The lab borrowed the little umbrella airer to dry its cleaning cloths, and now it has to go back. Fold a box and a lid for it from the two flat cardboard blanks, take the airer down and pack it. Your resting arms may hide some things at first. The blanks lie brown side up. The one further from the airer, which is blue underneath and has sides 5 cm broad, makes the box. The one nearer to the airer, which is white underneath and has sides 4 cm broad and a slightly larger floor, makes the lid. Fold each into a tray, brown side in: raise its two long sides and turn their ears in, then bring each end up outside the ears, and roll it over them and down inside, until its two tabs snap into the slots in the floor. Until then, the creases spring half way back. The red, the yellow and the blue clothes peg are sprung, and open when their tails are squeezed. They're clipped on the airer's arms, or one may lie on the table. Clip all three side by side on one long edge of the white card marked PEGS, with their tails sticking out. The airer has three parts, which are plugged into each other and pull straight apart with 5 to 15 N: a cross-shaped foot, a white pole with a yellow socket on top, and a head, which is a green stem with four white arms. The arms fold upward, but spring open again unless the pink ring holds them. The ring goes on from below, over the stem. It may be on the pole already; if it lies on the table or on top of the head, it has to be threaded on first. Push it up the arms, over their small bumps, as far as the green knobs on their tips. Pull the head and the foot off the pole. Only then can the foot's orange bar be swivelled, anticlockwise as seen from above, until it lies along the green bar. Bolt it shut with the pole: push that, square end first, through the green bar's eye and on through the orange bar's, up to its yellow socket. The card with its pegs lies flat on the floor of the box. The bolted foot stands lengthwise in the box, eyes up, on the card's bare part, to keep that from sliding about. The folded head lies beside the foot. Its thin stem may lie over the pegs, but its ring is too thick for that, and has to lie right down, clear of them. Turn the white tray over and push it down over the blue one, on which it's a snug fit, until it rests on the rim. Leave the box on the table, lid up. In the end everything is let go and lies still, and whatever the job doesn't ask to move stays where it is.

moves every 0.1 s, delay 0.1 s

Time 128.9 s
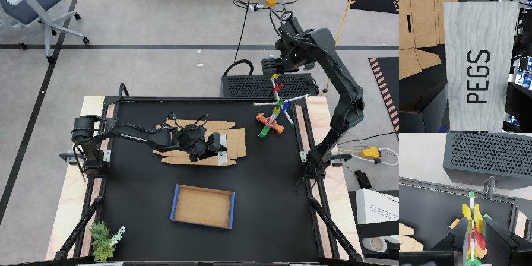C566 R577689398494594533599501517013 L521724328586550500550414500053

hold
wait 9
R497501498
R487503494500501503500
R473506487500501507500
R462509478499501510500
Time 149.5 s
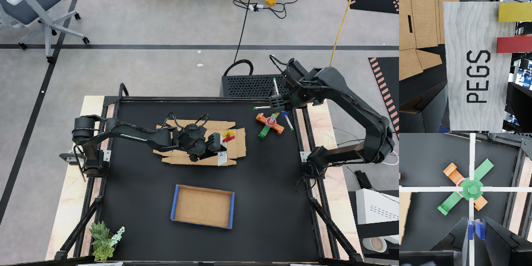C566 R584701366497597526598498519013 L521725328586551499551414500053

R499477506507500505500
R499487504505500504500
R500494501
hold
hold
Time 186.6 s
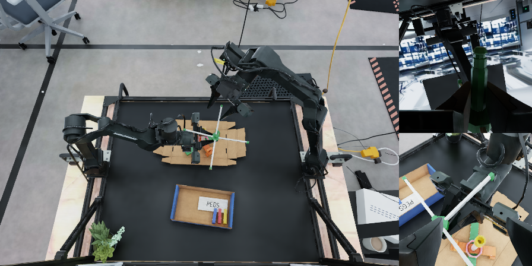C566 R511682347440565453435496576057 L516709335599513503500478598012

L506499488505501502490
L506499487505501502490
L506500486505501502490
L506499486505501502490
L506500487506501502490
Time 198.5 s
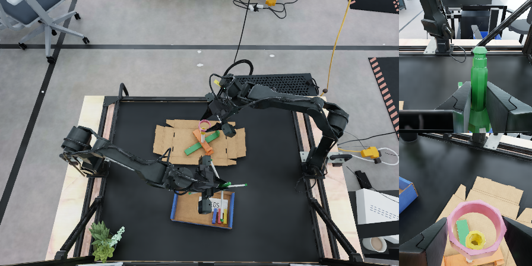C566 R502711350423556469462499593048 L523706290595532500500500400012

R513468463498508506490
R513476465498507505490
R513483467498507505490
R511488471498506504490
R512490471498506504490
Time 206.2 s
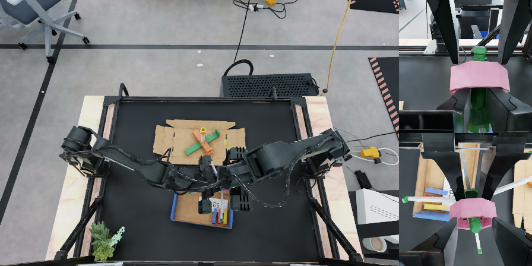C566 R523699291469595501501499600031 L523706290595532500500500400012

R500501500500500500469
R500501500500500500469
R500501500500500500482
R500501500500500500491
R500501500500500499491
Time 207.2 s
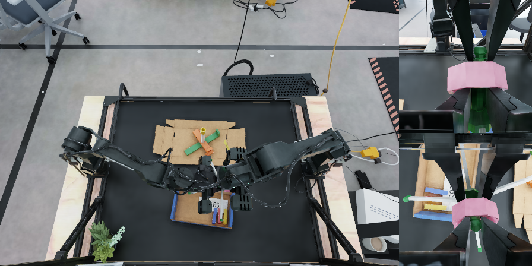C566 R523699291469595501501499600010 L523706290595532500500500400012

L501499500500500500540
L500500500500500500540
L500500500500500500540
L499503501500500501527
L500502500500500500513
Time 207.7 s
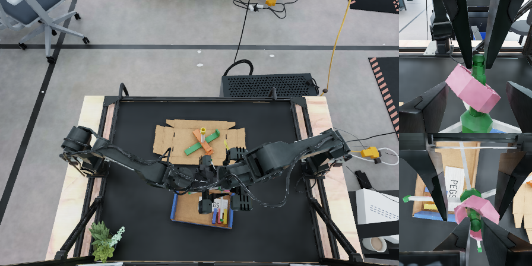C566 R523699291469595501501499600010 L523705290595531500500500400057

L500502500500500500505
hold
hold
hold
L500502500
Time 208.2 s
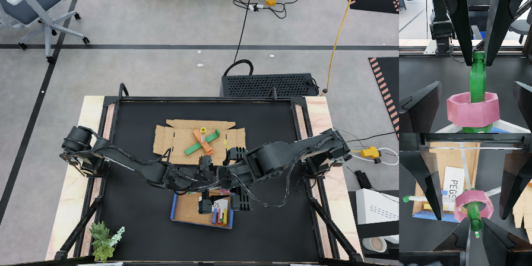C566 R523699291469595501501499600010 L523705290595531500500500400066

L500504500
L500506500
L500505500
L500505500
L500505500
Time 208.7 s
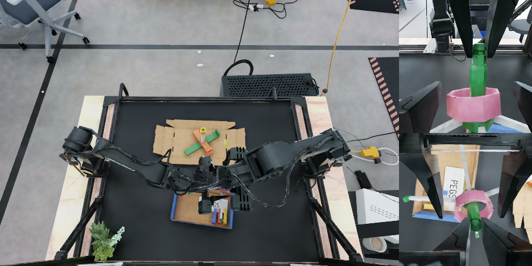C566 R523699291469595501501499600010 L523707290595531500500500400066

L500506500
L500504500
L500502500
hold
hold
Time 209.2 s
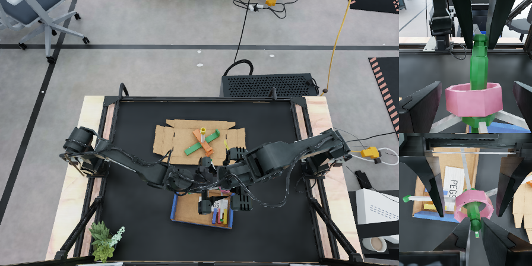C566 R523699291469595501501499600010 L523709290595531500500500400066

hold
L501503500500500506500
L502505500500500512500
L503505500500500515500
L503506500500500516500
L502503499500500509500
hold
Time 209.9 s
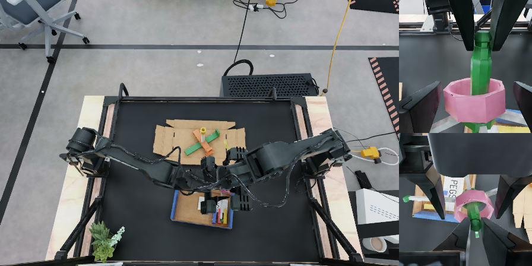C566 R523699291469595501501499600010 L524712290587550500500500400066

L500501499500500500460
L500500500500500500460
L500500500500500500460
L500500500500500500460
L500500500500500500460
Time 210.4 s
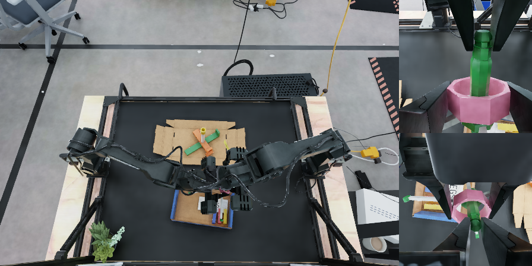C566 R523699291469595501501499600010 L524712290586551500500500400048

L500500500500500500460
hold
hold
L498501500500500492490
L495503500500500485490
L494503500500500482490
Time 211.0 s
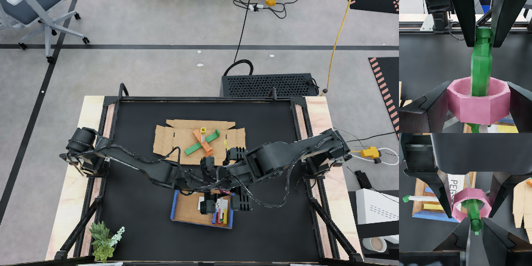C566 R523699291470595501501499600010 L524712290588548500500500400048

L493504500500500482490
L493505500500500483490
L492509500500500484490
L493512500500500491490
L494514501500500497490
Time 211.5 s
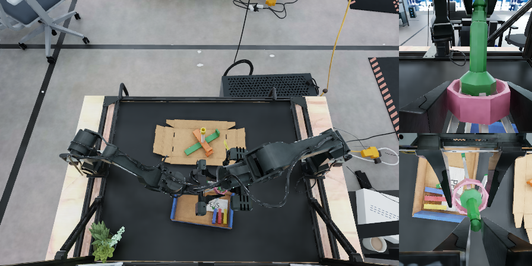C566 R523699291470595501501499600010 L521714290599517499499499400048

L496514501
L495516500
L495513499
L496514500
L496513501
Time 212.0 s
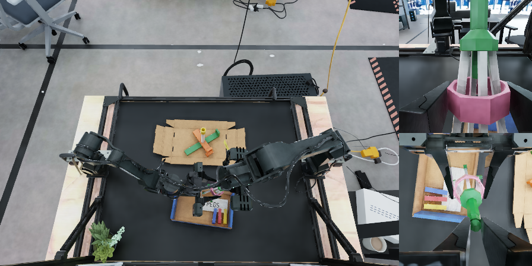C566 R523699291470595501501499600010 L518722290599516499499500400048

L497510501
L497509500
L497510500
L497509500
L497507500
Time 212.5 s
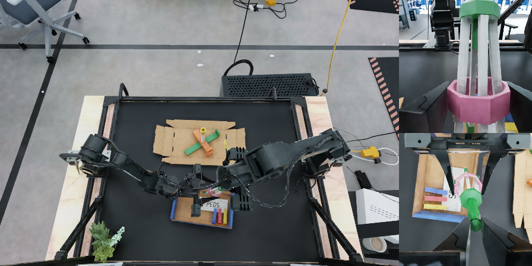C566 R523699291470595501501499600010 L517726290599516499499500400048

L497508500
L498507500
L498506500
L498505500
L498505500
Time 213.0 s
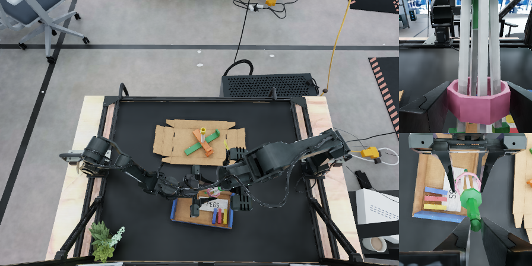C566 R523699291470595501501499600010 L515730290599516499499500400048

L499505500
L499505500
L499504500
L498505500
L498505501
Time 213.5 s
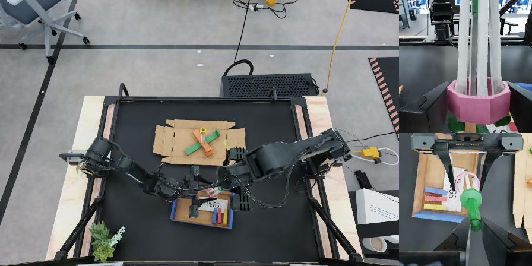C566 R523699291470595501501499600010 L515732290599516499499500400048

L498505500
L498506500
L498506500
L498506500
L499504500
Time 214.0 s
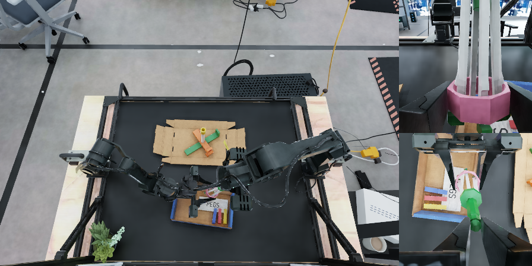C566 R523699291470595501501499600010 L514733290599514500500499400048

L499503500
L499503500
L499503500
L499503500
L499503500
L499502500
L499502500
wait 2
L500502499
L499503499
L499504500
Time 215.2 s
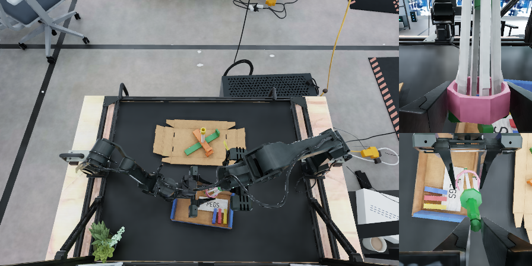C566 R523700291470595501501499600010 L514733290599514500500499400048

L499504500
L499503500
L499502500
hold
hold
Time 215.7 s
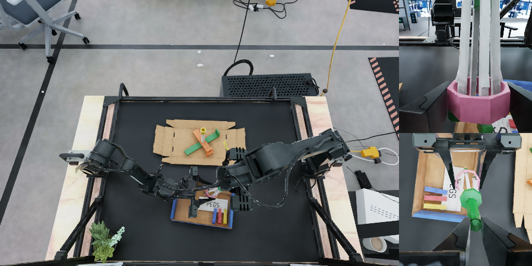C566 R523700291470595501501499600010 L514734290599514500500499400048

hold
hold
L500502500
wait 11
L499502500500500500514
L499502500500500500511
L500502501500500501510
L501498500
R500503500 L502494500
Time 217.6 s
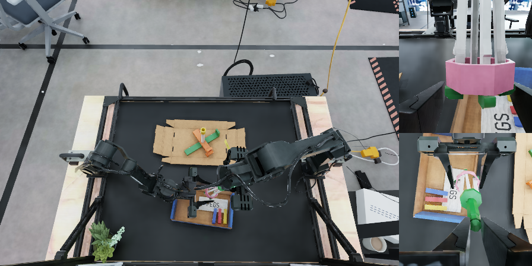C566 R523698291469595501501500600010 L513737290598518500500500400058

R500503500 L501497500
L502493500
L504487501
L505484500
L504486500
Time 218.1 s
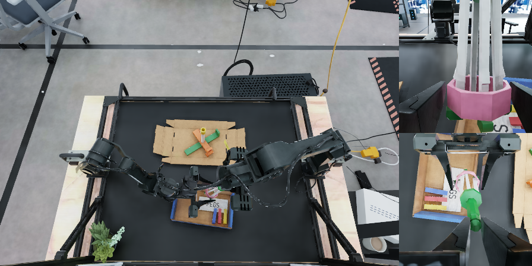C566 R523699291469595501501499600010 L514733290599516500500500400058

L504485500
L504485499
L503490500
L503490500
L504487500
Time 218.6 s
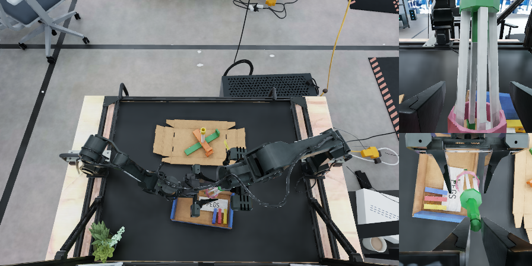C566 R523699291469595501501499600010 L516727290599516500500500400058

L505484500
L504486500
L505485500
L505486500
L503489500
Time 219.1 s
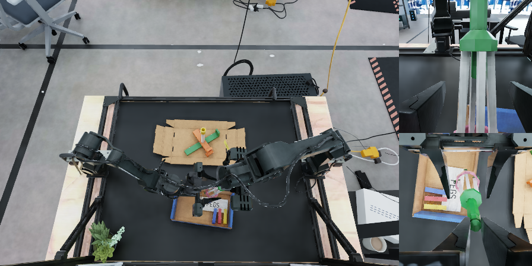C566 R523699291469595501501499600010 L518720290599516500500499400058

L503490501500500500488
L504487500500500500488
L505485500500500500492
L504486500
L503487500
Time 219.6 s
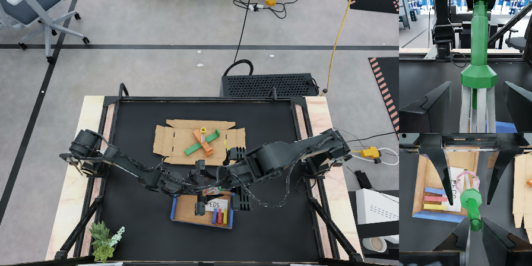C566 R523699291469595501501499600010 L520714290599516500500499400047

L504488499501500500484
L505487500501500500484
L505485500500500500490
L504485500
L503489500
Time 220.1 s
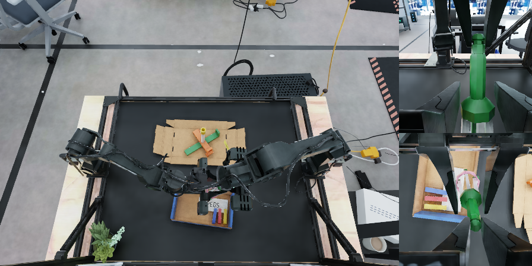C566 R523699291469595501501499600010 L523707290599516500500500400031

L501495500
hold
L500499501500500500470
L500500501500500500470
L500500500500500500483
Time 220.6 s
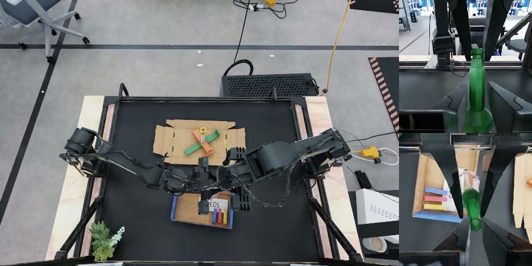C566 R523699291469595501501499600010 L523706290599516500500500400015

L500500500500500500489
L500500500500500500489
L500500500500500500489
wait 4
R500500500500500500519
R500499500500500500519
R500500500500500500515
hold
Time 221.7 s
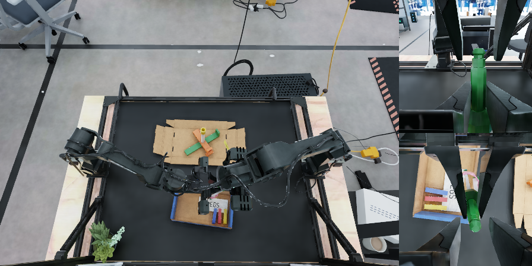C566 R523699291469595501501499600026 L523706290599516500500500400012

hold
hold
hold
R502495503500500500505
R503490506500500500505
R504487508
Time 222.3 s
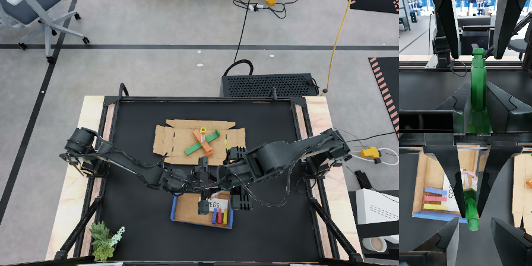C566 R524698291469595501501499600030 L523706290599516500500500400012

R505488507
R503490505
R502495508500500500512
R501499512500500499512
R500500515500500500507
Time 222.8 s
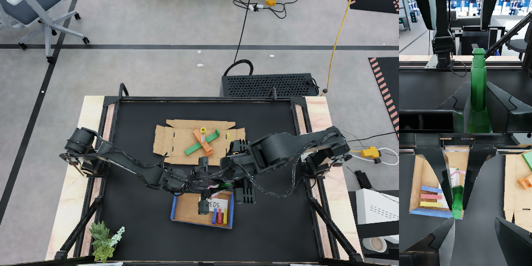C566 R525694296469595501501499600039 L523706290599516500500500400012

R500499515
R501499515
R500500510
R500501504
hold
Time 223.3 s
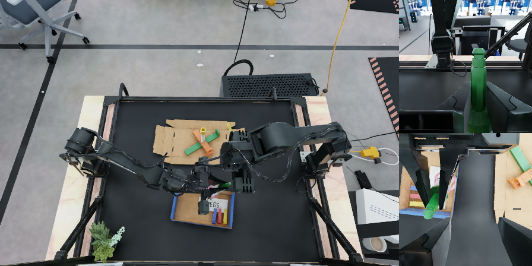C566 R525693302469595501501499600042 L523706290599516500500500400012

L498502496500501508490
L496504491501501515490
L494503489501501519490
L494505489501501519490
L495504490501501518490
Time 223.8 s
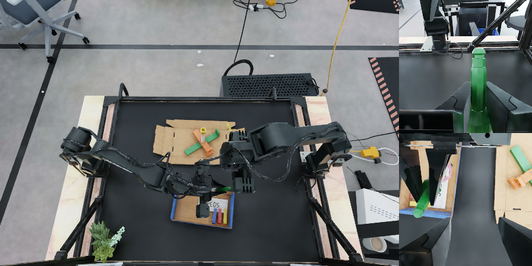C566 R525693302469595501501499600042 L521707286593536499498501400012

L495506490501502519490
L495507491501502519490
L495508491501502519490
R498502506 L495508492500501515490
R495504510500501499500 L496507493500500511490
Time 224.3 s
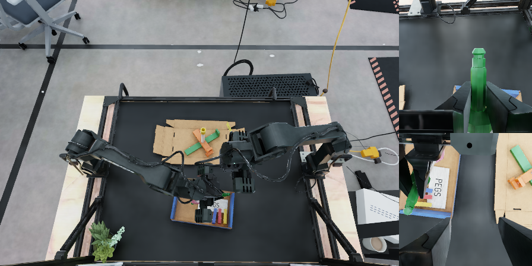C566 R525693302469595501501499600042 L519710282579561498495502400012

R494505513500502499500 L497507494500500509490
R494505512 L497507493501501509490
R496505509500502500500 L497506495501501507490
R495505509 L497508495500501506490
R495505511500502499500 L497510494500500507490
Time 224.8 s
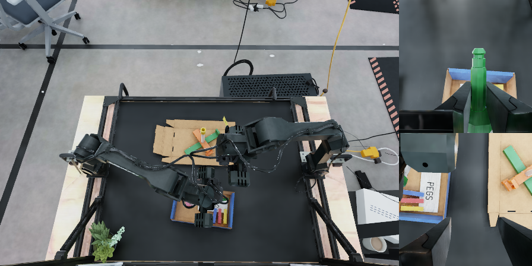C566 R523696308470595501503500600042 L517714279567574498494502400012

R494505513 L496513493500500509490
R494505513500502500500 L496513493500501509490
R495504509 L497510495500501507490
R495505509500502500500 L497510496501501507490
R495505511 L497512495501500507490
